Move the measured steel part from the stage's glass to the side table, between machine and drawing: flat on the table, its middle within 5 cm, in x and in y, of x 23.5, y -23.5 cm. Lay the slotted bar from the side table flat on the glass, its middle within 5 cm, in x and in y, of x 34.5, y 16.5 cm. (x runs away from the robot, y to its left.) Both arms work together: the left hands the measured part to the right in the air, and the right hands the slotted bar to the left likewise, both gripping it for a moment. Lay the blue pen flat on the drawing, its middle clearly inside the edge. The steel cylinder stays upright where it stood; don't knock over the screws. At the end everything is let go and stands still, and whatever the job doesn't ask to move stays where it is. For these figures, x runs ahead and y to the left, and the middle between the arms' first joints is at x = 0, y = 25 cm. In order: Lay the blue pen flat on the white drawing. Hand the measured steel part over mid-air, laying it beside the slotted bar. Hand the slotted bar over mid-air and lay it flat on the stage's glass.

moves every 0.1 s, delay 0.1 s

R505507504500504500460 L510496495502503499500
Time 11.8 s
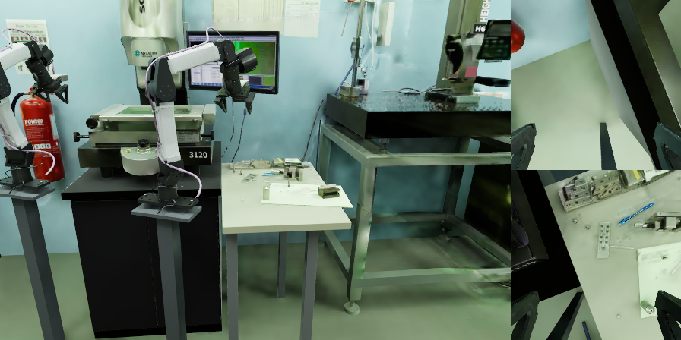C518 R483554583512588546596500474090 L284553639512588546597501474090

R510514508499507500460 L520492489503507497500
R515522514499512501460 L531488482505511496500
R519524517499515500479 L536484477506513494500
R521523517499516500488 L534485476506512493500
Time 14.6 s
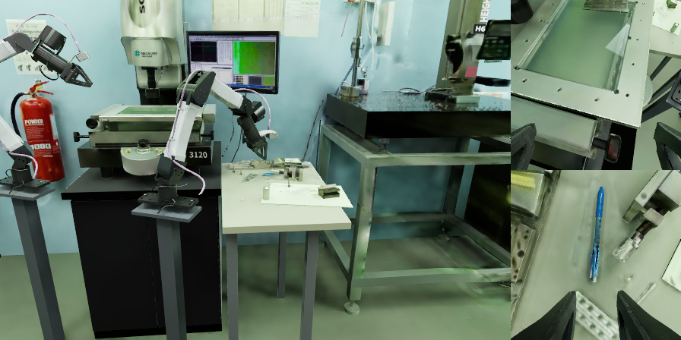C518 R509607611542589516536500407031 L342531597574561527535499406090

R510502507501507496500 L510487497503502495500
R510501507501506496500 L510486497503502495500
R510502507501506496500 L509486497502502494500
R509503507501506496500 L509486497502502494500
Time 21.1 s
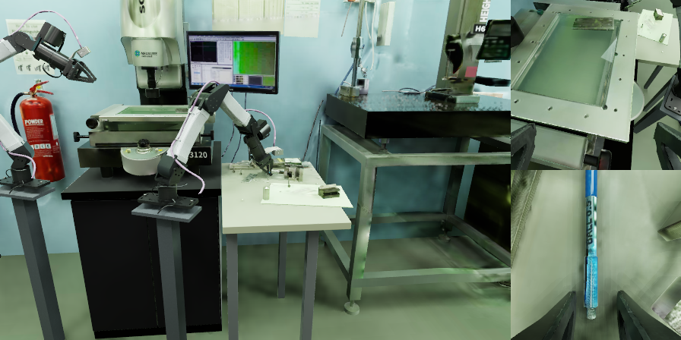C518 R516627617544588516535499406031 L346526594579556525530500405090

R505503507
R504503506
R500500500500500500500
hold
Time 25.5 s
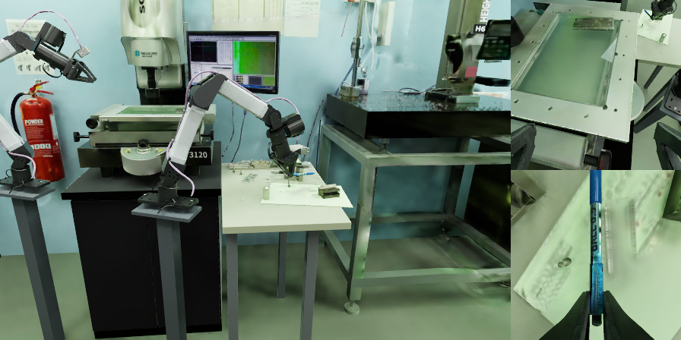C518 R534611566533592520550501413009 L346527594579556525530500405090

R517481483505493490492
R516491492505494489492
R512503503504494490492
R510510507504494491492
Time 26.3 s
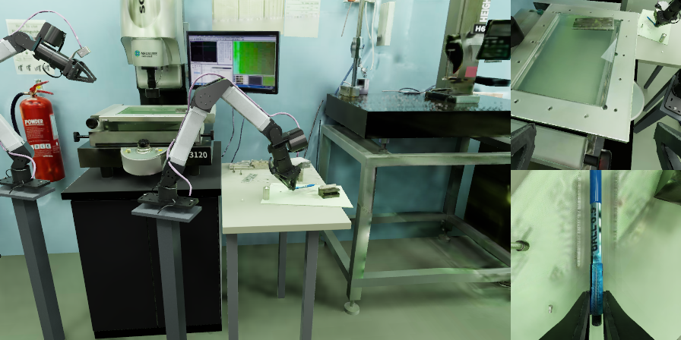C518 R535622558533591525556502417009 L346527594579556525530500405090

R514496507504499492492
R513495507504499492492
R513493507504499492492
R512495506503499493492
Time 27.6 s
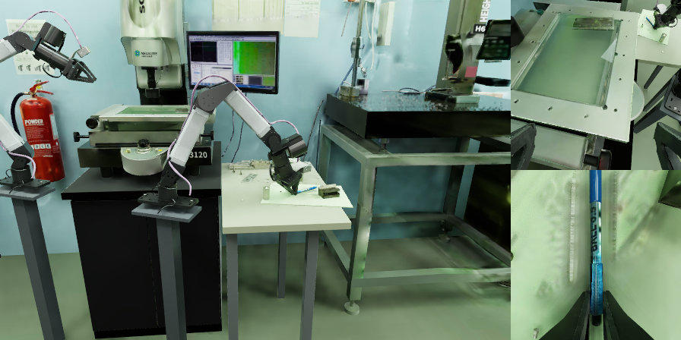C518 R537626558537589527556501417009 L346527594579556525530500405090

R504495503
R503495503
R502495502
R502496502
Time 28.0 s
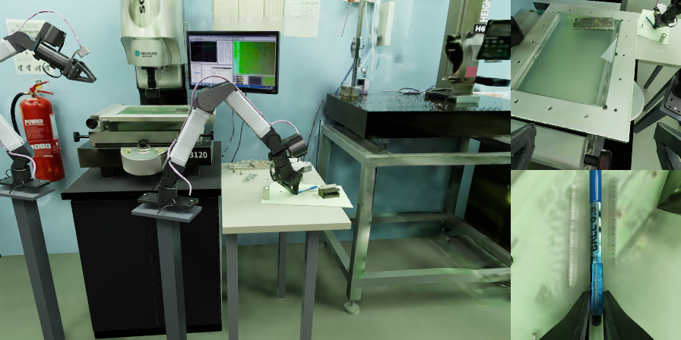C518 R538626559538588527557501418009 L346527594579556525530500405090

R502496501
R502496501
R502496500
R502496500
R502496500
R502496500
R502496500
R502496500
R501497501
R502496501
R502497500501500500540
R502497500501500500540
R500498500500500500540
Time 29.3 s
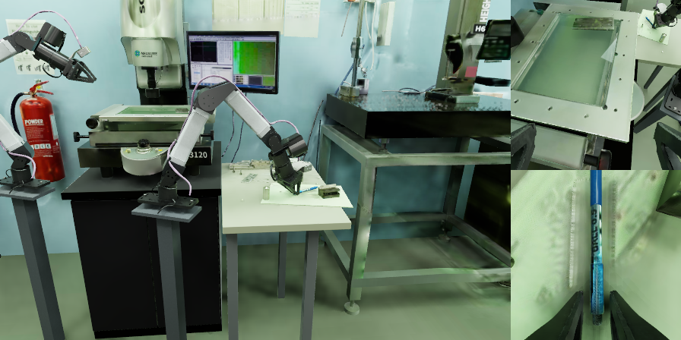C518 R538625559539588528557501418033 L346527594579556525530500405090

R498500500500500501537
R498501499500500501531
R498501499500500501513
hold
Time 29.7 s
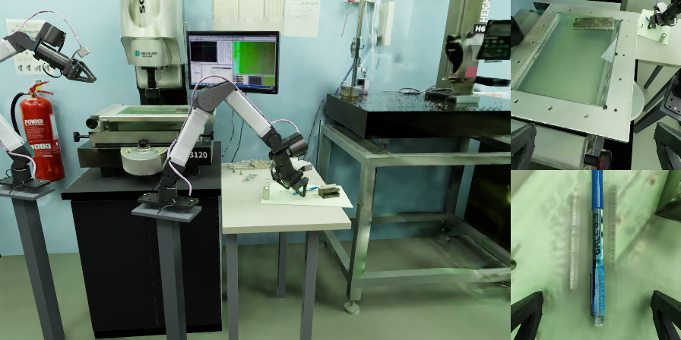C518 R539625559539588528557501418083 L346527594579556525530500405090

hold
hold
R500488500
R500476500
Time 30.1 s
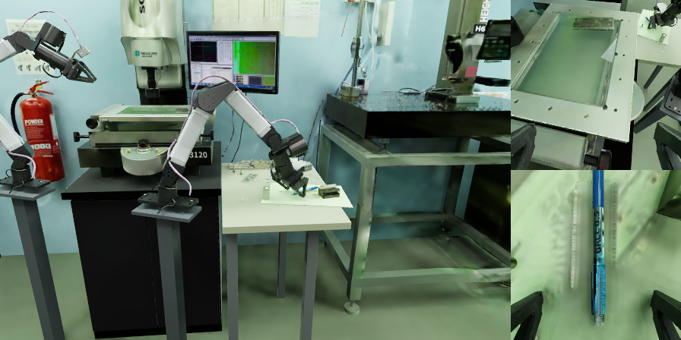C518 R538625559538588528557501418083 L346527594579556525530500405090

R501455501
R502437501
R488433506501495499500
R472439511502491501500
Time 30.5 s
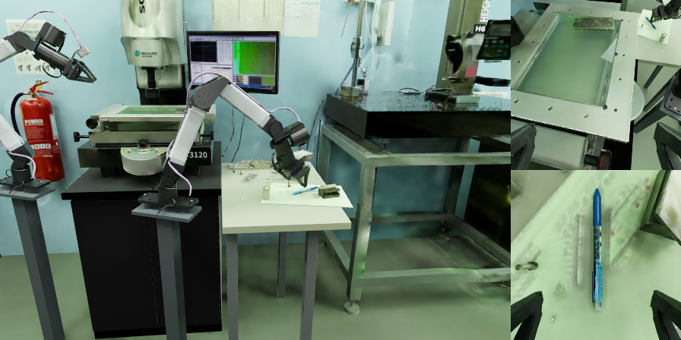C518 R540612560540587529558501418083 L346527594579556525530500405090

R453452515502486504500
R444460519503482506500
R441463521504480505500
R439465520504479505500
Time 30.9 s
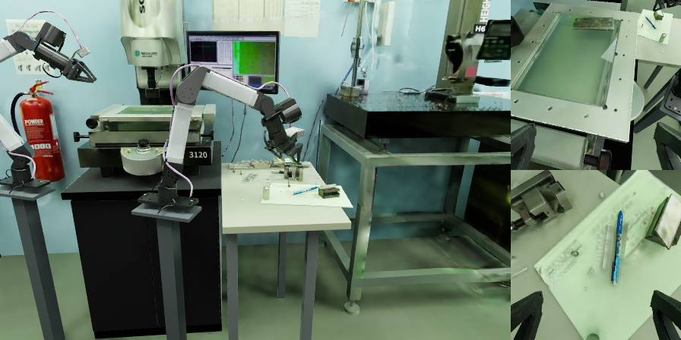C518 R529593563537585536567502426083 L346527594579556525530500405090

R438467520504480504500
R437469520504480505500
R437470520504480505500
R438470519504480505500
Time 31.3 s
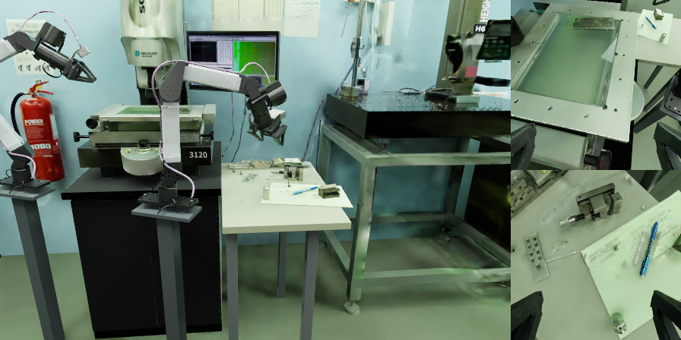C518 R513578570530583547581504441083 L346527594579556525530500405090

R440468519504480503500
R442463519505481502500
R442460519505481501500
R442461519505482501500
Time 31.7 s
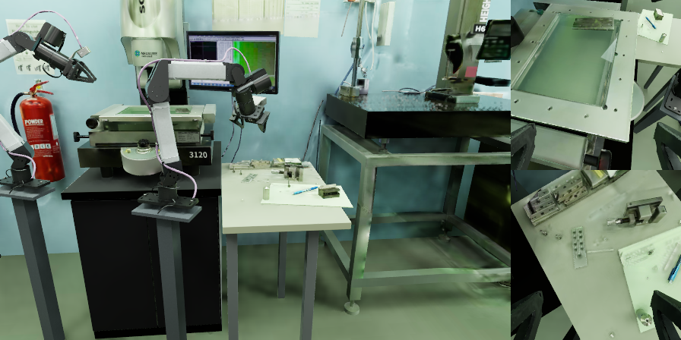C518 R496566576520581555591506458083 L346527594579556525530500405090

R442463519505482501500
R442466519505483502500
R448471518504485502500
R453476517503486502500
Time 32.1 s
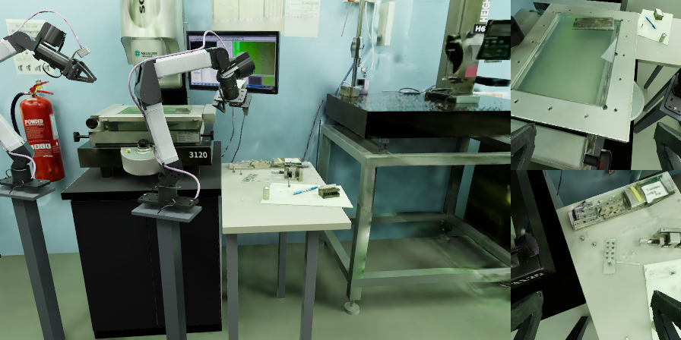C518 R481554581513577562597505474083 L346527594579556525530500405090

R459481515503489502500
R461485515502489502500
R460488516502489502500
R461488518502489501500
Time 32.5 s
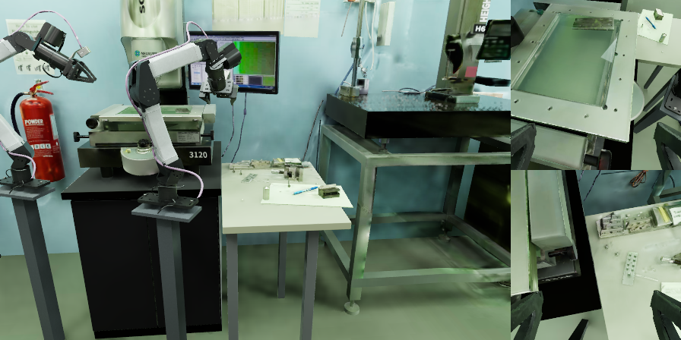C518 R467546587504575566600503491083 L346527594579556525530500405090

R461492518502489501500
R462495518502490501500
R464497519501491500500
R466500520501492500500
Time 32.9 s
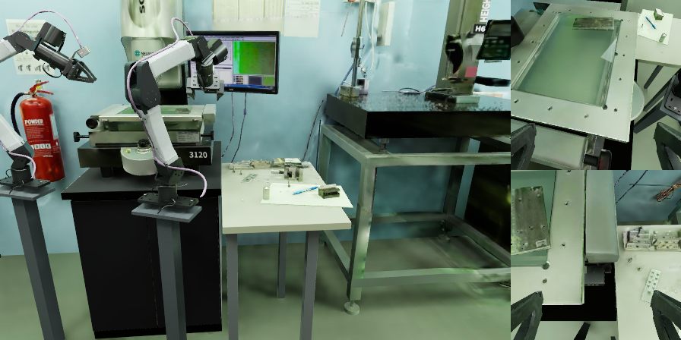C518 R452543593492573568600503509083 L346527594579556525530500405090

R470503519501493499500
R475506518501495499500
R482506515501497499500
R488508514501499500500
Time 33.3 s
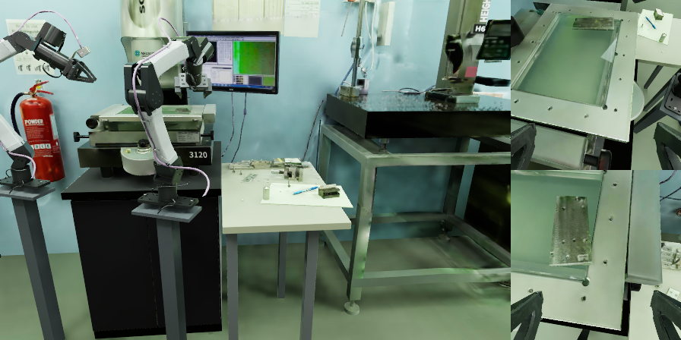C518 R437542598482571568597502525083 L346527594579556525530500405090

R493510514501501500500
R494511513501501500500
R496510512
R497507511501502499500
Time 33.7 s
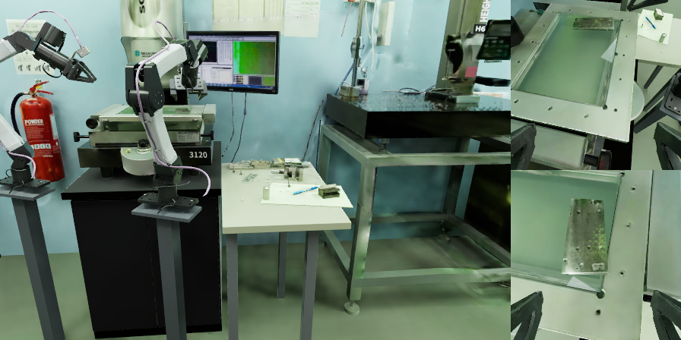C518 R432544600479571567596502529083 L346527594579556525530500405090

R498507510501502499500
R498507510
R498508509501502500500
R499507509
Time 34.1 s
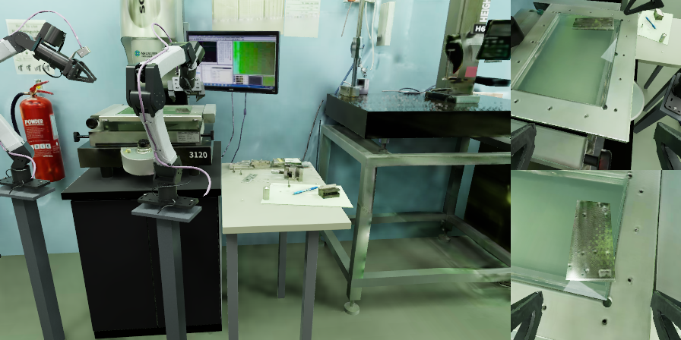C518 R430546602478571567595501530083 L346527594579556525530500405090

R501505508
R503504507
R504504506
R504504505
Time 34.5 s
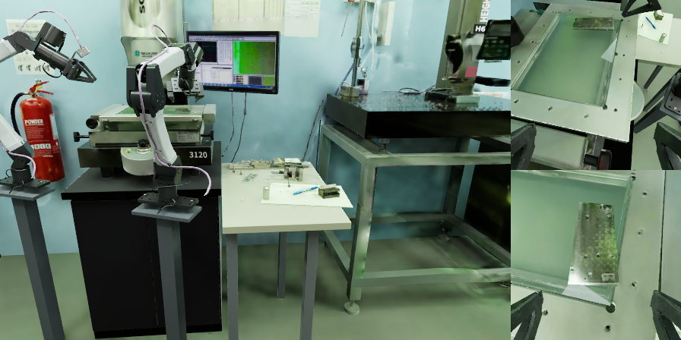C518 R429546603478570568595501531083 L346527594579556525530500405090

R503504505
R503504505
R503504504
R502502503
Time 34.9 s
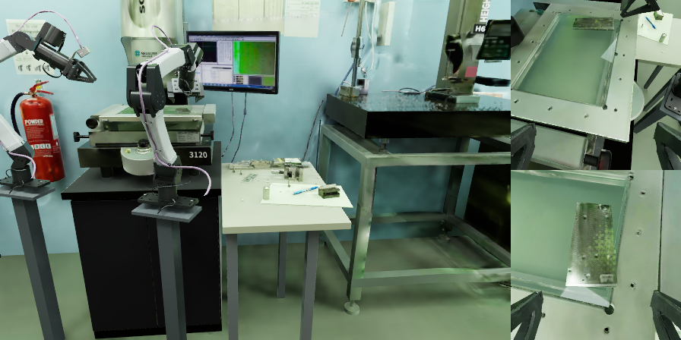C518 R429547603479570568596501529083 L346527594579556525530500405090

R501501502
hold
hold
hold
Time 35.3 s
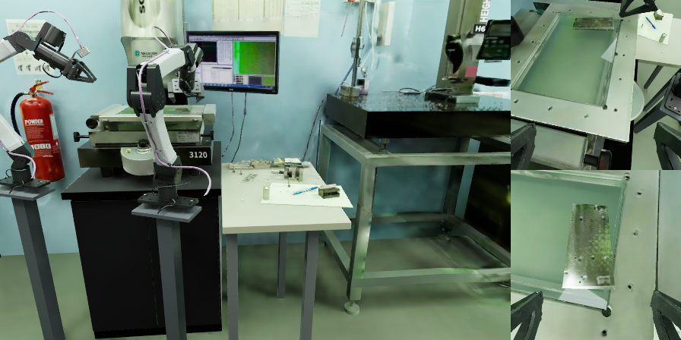C518 R430547604480570569596501528083 L346527594579556525530500405090

hold
R496505507
R493510514
R491515518
R494517519
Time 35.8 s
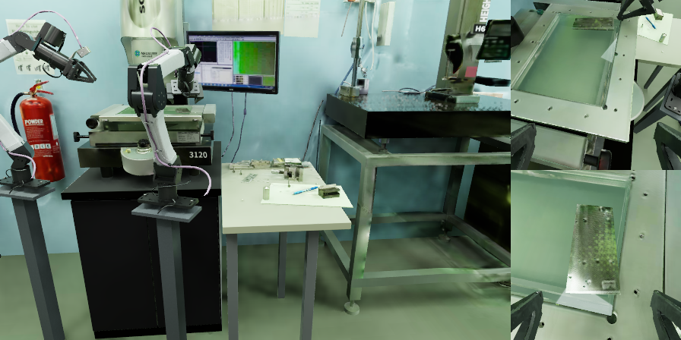C518 R428549605479570568596501529083 L346527594579556525530500405090

R497515517
R498511515
R500508511
R500508509
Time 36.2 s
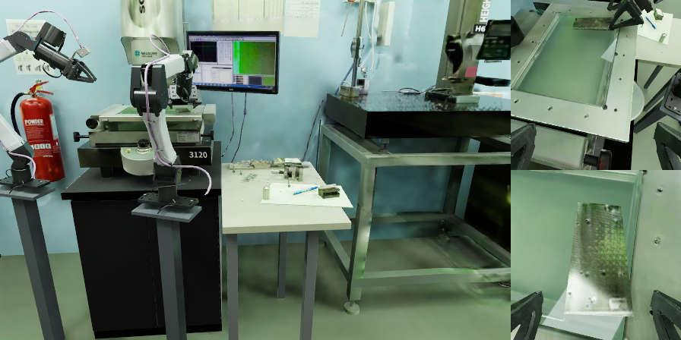C518 R425554609479571567596501529083 L346527594579556525530500405090

R501508507
R500506505
R501506504
R501506503
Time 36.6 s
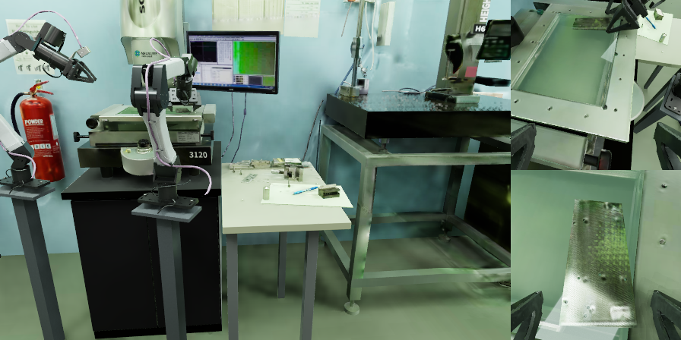C518 R425557610479571568596501529083 L346527594579556525530500405090

R501506503
R500505501
R500505499
R500505498
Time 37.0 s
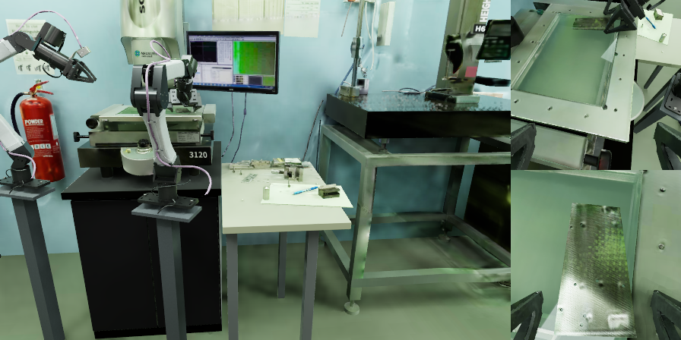C518 R425557612479569569596500528083 L346527594579556525530500405090

R500505497
R500505497
R500505497
R500505497
R500505497
R500505497
R500505497
R500505497
R500504497
R500504497
R500504497497500500460
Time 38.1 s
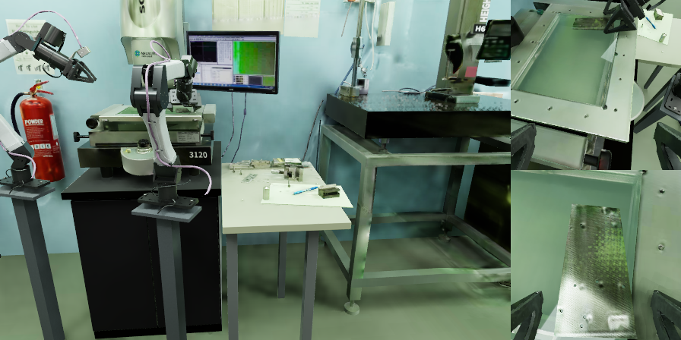C518 R425557612479569570596500528083 L346527594579556525530500405090

R500504497497500500460
R500504498498500500460
R500504499498500500460
R500504499498500500460
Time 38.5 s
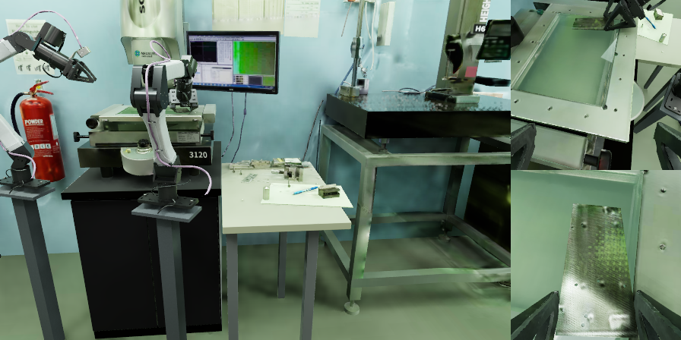C518 R425557612479569570596500528057 L346527594579556525530500405090

R500504498498500500460
R500503499
R501503499
R497491500499498500490
R492479500498496500490
R479472499499489499490
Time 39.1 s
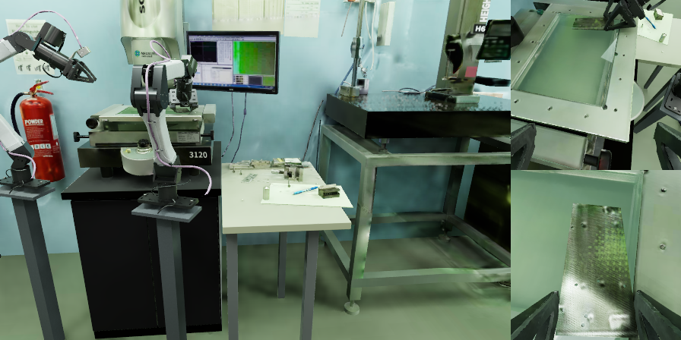C518 R425557612479569569596500528057 L346527594579556525530500405090

R467467497501482500490
R470469499504483500490
R466467500508480502490 L503503501500503501500
R461466501510477503490 L507505503500507502500
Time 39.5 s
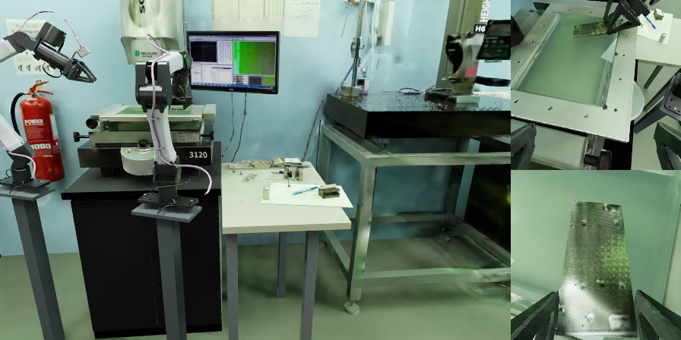C518 R418555609473577557592503540057 L347527594579556525530500405090

R452466500512473504490 L513510505500514504500
R448466500513471505490 L517514509501518505500
R448467499515471506490 L519514508501523505500
R449467498515471507490 L519511505502526504500
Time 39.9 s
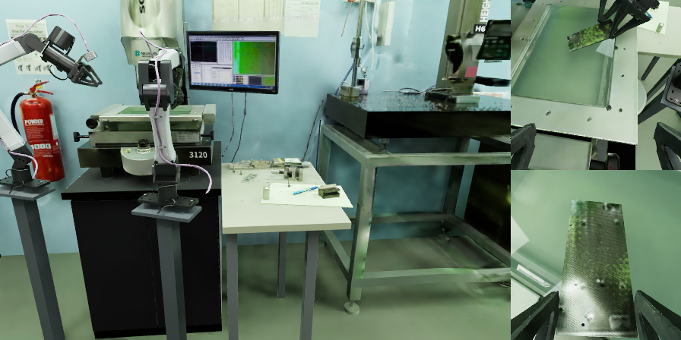C518 R406555605460579546580505560057 L350532598577561517522500402090

R450470497516471508490 L517508504502528502500
R450472496516471509490 L515509504502529502500
R463472500515478508490 L509505499501523500500
R468477502515481509490 L509507499500523500500
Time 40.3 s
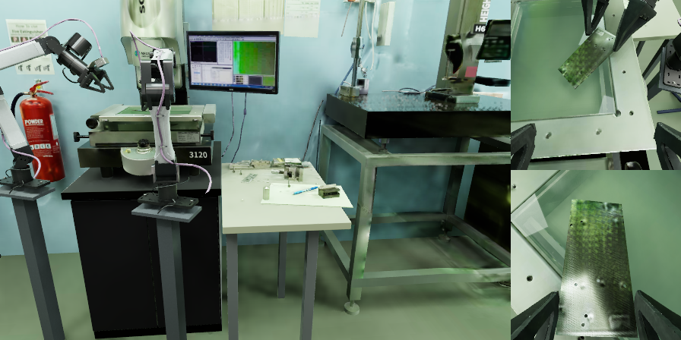C518 R394555601449578536564506577057 L356536603576565503503501400090

R471482502514484509490 L508508499499524500500
R475481504514487509490 L506505500499519499500
R479483505513489509490 L506509500499518500500
R484483506512492508490 L504508497498517500500
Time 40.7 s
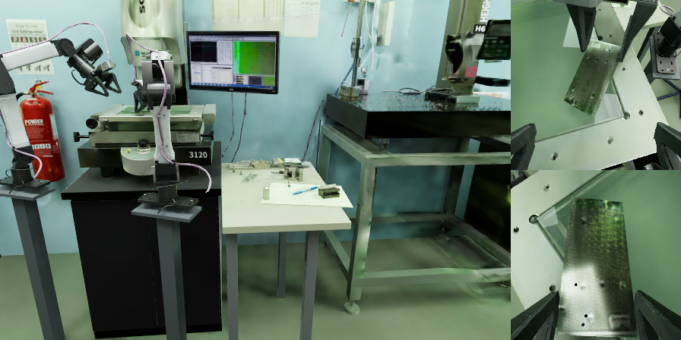C518 R387557599442576529551506586057 L360541606574567488482502402090

R486485506512493508490 L504506499498516499500
R487485505511494508490 L504506500498514499500
R487487504510495508490 L501506498497512499500
R488489504508495507490 L501503497497511499500
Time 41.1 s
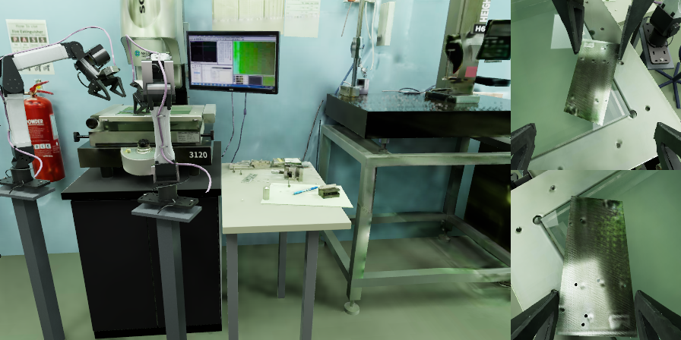C518 R386557599440575530548504588057 L362545607570568479470501405090

R488491504507495507490 L501502497497510499500
R488493504506495507490 L501503498496510499500
R489495503506496506490 L501504498496509499500
R490495503505496506490 L499502497496507499500
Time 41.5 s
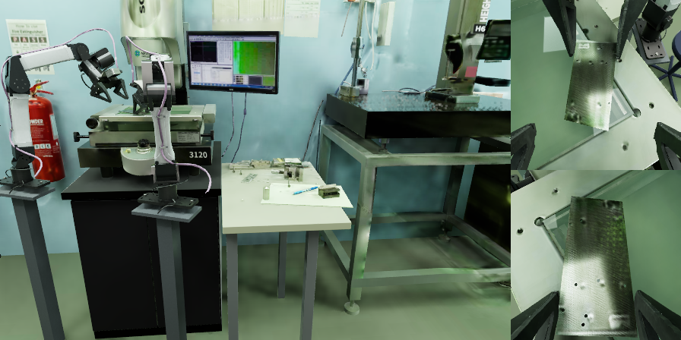C518 R385557599439573531547501588057 L363547608568568473462502408090

R490495503504497506490 L498499496496504499500
R491495503503497505490 L498496495496503499500
R492495503503497504490 L498495496496502499500
R493495503503498504490 L498495496496502499500
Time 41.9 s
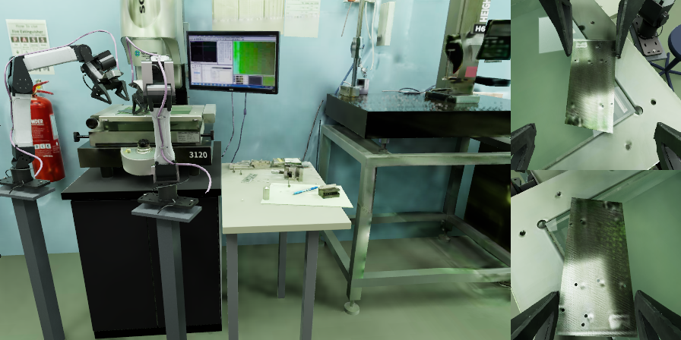C518 R385557599437571532546501589057 L363548608567568470458501409090

R493495503502498504490 L498496496496501499500
R493495503502498504490 L499498497496501499500
R494495503502498503490 L499499498
R494495503502498503490
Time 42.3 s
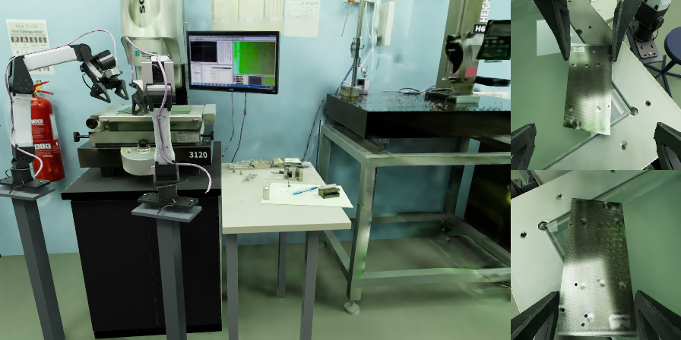C518 R384557599437571531545501589057 L363547608567567468457500409090

R496495503502499503490
R497495502502499502490
R498496502
R499496502
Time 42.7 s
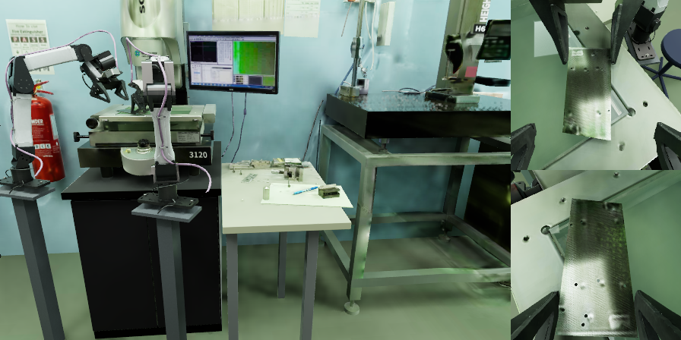C518 R383557599435570531544501590057 L363547607567566467457498410090

R500496502
R500496501
R500496501
R500496501
R500496501
R500496501
R500496501
R500496501
R500496501
R500497501501500501525 L500499501501500500481
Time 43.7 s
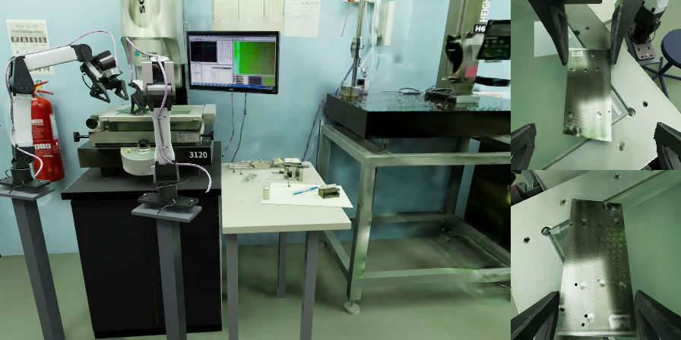C518 R383557599435569530543501590057 L363547607567566467457498410090

R500497501501500501525 L500499500501500500481
R500497501501500500523 L500500500501500500490
R501498501
R502498500
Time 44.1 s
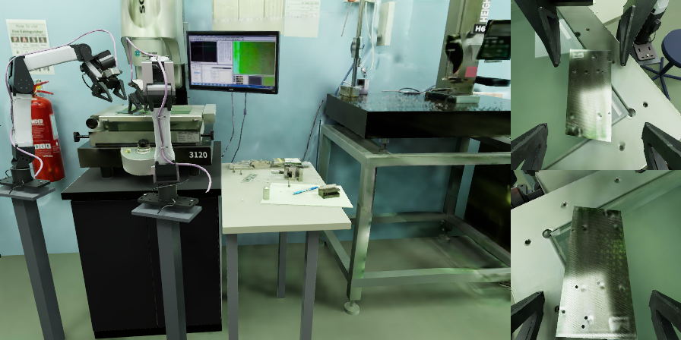C518 R382557599434569531543501590081 L363546607568566467457499410071

hold
R502494499
R503487499
R504480499
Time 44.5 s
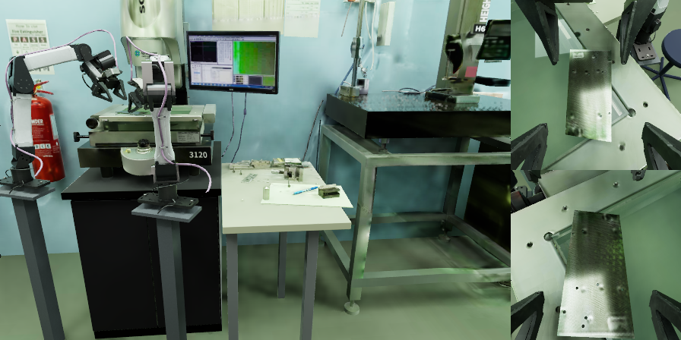C518 R382554600434568532543500590081 L363546607568566467457499410071

R505480497
R509485487496501498500
R514488479495502497500
R516491466494503496500 L505507499
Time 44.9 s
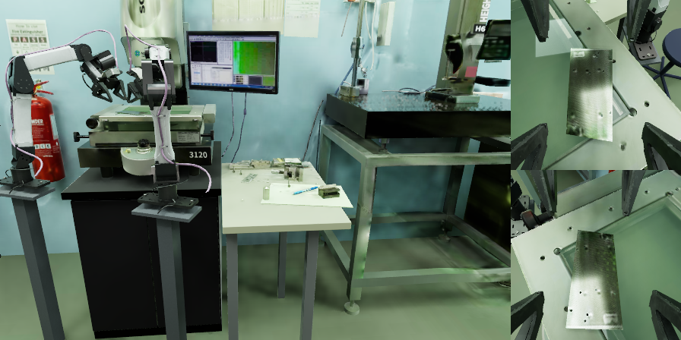C518 R383545599434567533543498590081 L363547608567566467457499410071

R515490457495504495500 L511512499
R514489451497504494500 L515516500
R515492450497506494500 L514515500
R515498453496507493500 L512514501
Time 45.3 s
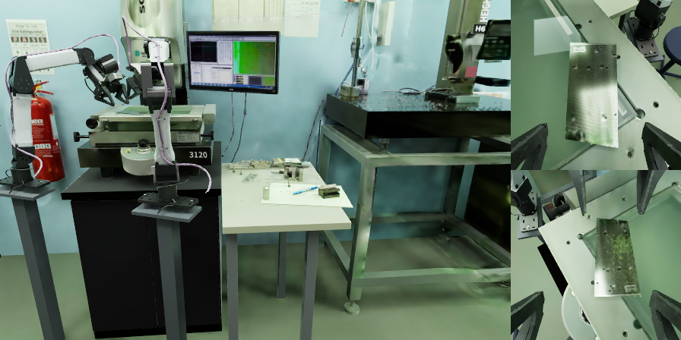C518 R386541590436569534545499589081 L364551608567567467457498410071

R515503459495507493500 L509512501
R514506468494507494500 L507507501
R513509475494507494500 L505503499
R512510480495506495500 L503501499
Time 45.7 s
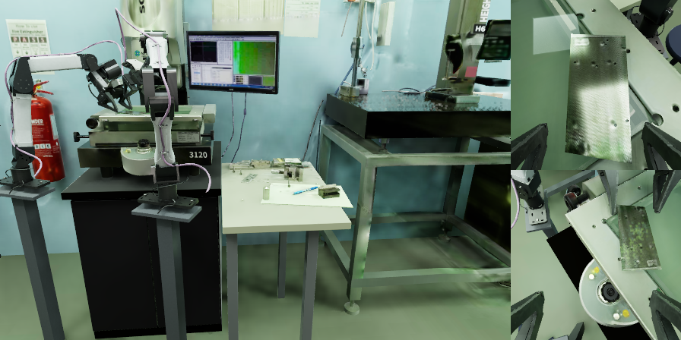C518 R389538575439571536549497587081 L367557608566567467457498410071

R511509482496506495500 L502500498
R511509484496505495500 L500500497
R510511487496505495500 L500501497
R509511490496504496500 L500502496
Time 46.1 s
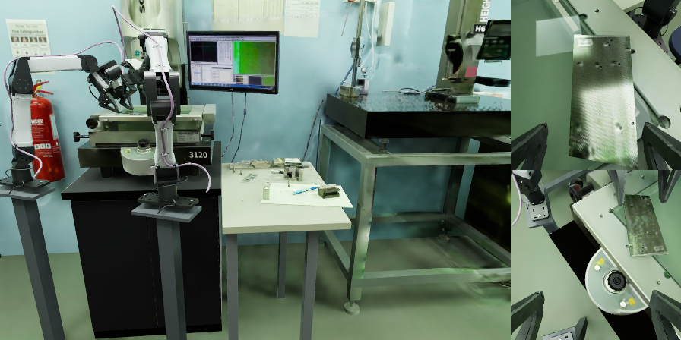C518 R391537570442572537552497586081 L368557609568566468457500410071

R508511491496504496500 L500503496
R508510490497504496500 L500503496
R508510490497504496500 L500504496
R507510493497503496500 L499504497
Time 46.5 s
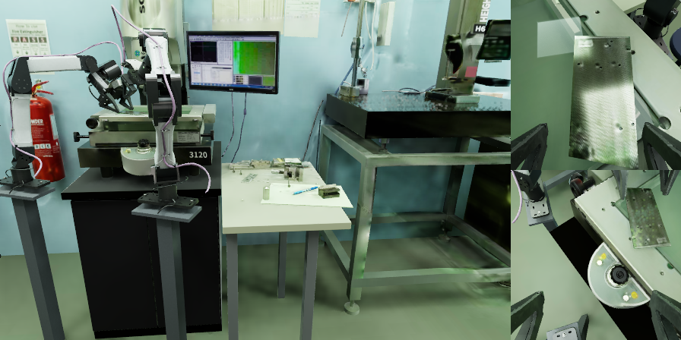C518 R392537567443573538553497585081 L368557609569566468458500409071

R506511497496503496500 L499504497
R505511499496503496500 L499504497
R504510499497502497500 L499504496
R504510500497502497500 L499504497
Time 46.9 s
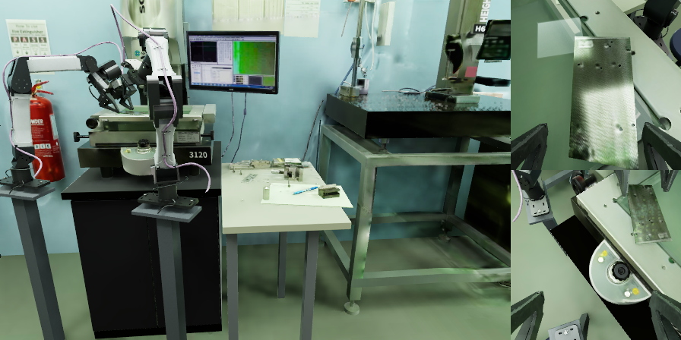C518 R393537565444573539554497584081 L368557609569565468458501409071

R504509500497502497500 L499504497
R504507500498502497500 L499504497
R503504500 L499504498
R501503500 L498504498
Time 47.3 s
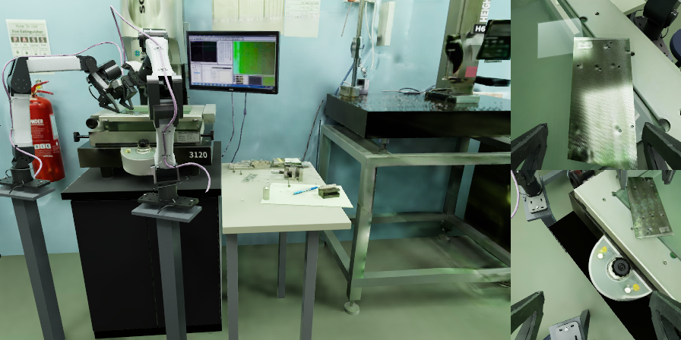C518 R394539565446575538555497583081 L368557608569565468458501409071

L498504499
L498504499
L499504499
L499503499
